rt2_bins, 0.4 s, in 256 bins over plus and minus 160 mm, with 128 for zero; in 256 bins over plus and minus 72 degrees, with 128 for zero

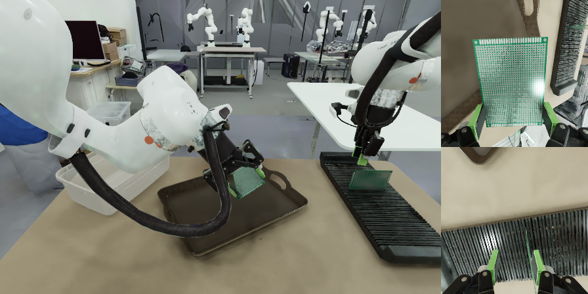R 574 -387 149, -7 9 -99, 97 -21 -9, 47. L 444 -47 143, 4 -62 -78, 8 -78 62, 79. Camera -51 24 515, 88 1 -47, 1 -100 1

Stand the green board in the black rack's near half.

0 108 196 144 141 148 89 115 127 121 137 120 126 123 103
